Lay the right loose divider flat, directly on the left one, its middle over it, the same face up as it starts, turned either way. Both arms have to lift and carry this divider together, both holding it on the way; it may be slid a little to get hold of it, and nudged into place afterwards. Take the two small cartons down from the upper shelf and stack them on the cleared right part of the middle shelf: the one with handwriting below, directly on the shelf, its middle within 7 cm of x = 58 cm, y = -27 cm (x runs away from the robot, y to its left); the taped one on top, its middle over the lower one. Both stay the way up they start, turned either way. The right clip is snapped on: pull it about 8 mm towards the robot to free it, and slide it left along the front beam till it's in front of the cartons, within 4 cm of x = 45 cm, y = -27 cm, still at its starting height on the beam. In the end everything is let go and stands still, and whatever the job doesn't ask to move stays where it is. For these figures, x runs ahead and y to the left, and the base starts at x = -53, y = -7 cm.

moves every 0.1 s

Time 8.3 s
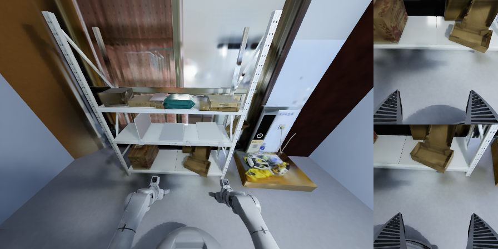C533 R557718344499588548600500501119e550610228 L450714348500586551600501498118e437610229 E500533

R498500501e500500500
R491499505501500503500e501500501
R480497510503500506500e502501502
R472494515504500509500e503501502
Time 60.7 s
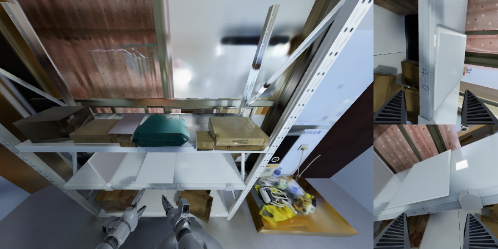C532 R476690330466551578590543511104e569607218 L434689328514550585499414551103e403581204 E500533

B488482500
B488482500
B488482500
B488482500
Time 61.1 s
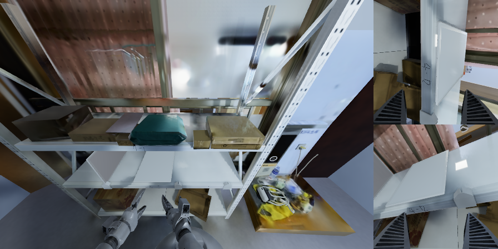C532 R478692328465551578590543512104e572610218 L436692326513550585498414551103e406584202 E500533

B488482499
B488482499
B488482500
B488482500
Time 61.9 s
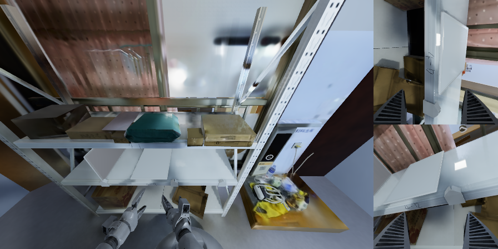C532 R473689332466551579590543511104e566606220 L431688330515550585499414551103e399580206 E500533

B488482500
B488482499
B488482499
B488482500
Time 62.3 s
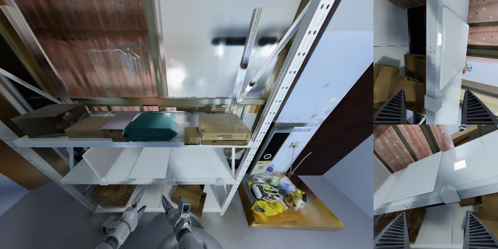C533 R476688330465551578590543512104e569605218 L434688328514550585498414551103e403580204 E500533

B488482500
B488482500
B488482500
B491486500
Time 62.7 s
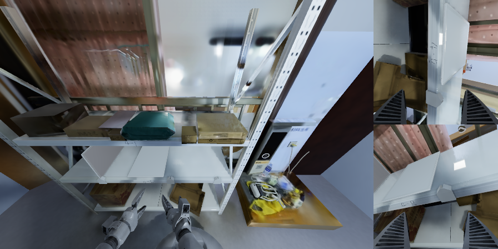C533 R474691329466551579590543511104e566608217 L432691327515550585499414551103e400583203 E500533

B494490500
B496494500
hold
hold
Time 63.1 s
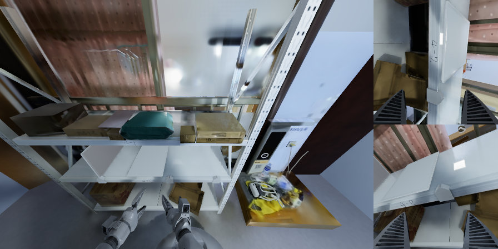C532 R477689331464551578590543513104e571607221 L435689329513550585498414551103e405581204 E500533

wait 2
L500495503501501501500e499498500
L498482512503504504500e497495499
L495464522505509509500e493490496
L494449528507512514500e491485494
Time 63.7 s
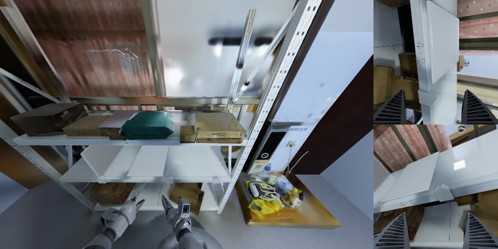C532 R477689331464551578590543513104e571607221 L433679336516547587509412546103e403578203 E500533

L493438530509515518500e490482493
L490431529509517524500e488478492
L487429525509517530500e488475491
L483427522508517534500e488473490
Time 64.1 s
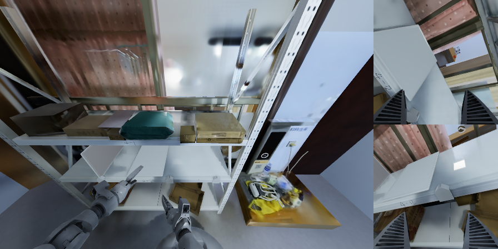C532 R477689331464551578590543513104e571607221 L425649348518542589551419528103e399569200 E500533

L477428518507515538500e489472490
L474429514506512541500e490471490
L471430511506509541500e492472491
L471431509506507540500e493474492
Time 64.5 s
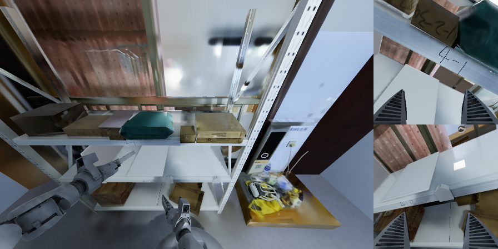C532 R477689331464551578590543513104e571607221 L411618355506541591591461512103e395558196 E500533

L473436507506504536500e495476494
L478443505505502530500e496480495
L485455503504501523500e497485497
L493473501503501514500e498491498
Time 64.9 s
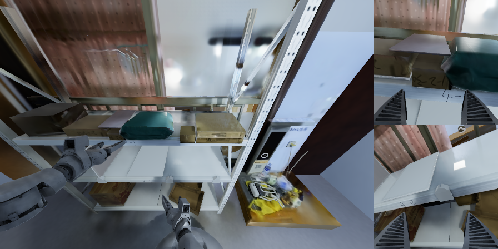C532 R477689331464551578590543513104e571607221 L403597357493535593600496509103e394552194 E500533

L498490500501501506500e499496500
hold
hold
hold
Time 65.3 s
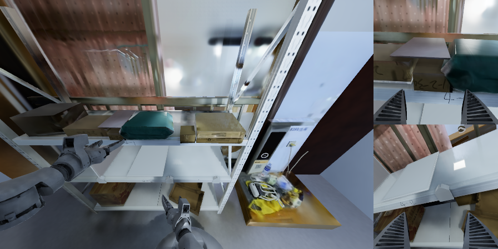C532 R477689331464551578590543513104e571607221 L402595357492534594600500508103e394551193 E500533

hold
hold
hold
hold
R497497500e498500500
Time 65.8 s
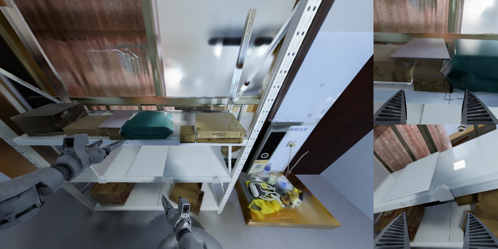C532 R477689331464552578590542513105e571607221 L402595357492534594600501508103e394550193 E500533

R488490501501498500500e496500500
R476479502502496500500e494500500
R468468503503495500500e491500500
R463457505504495500500e489500500
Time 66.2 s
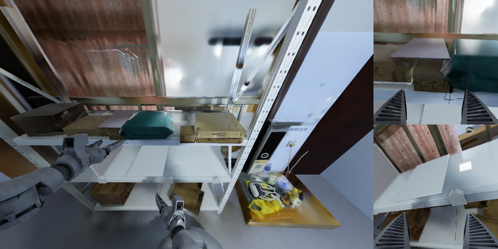C532 R466680331460549577589541520105e568607220 L402595357492534594600501508103e394550193 E500533

R461447507505495499500e487500500
R462437510507494498500e486500500
R468429514508495497500e485499500
R478425518509497496500e483499500
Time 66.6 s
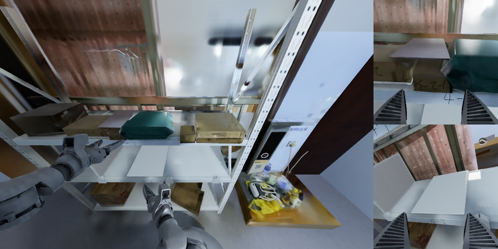C532 R452654335456542579589534531105e563607220 L402595357492534594600501508103e394550193 E500533

R489420521510499495500e482498499
R502418524511502494500e482498499
R516418526511505493500e482498500
R530421527510508493500e482497500
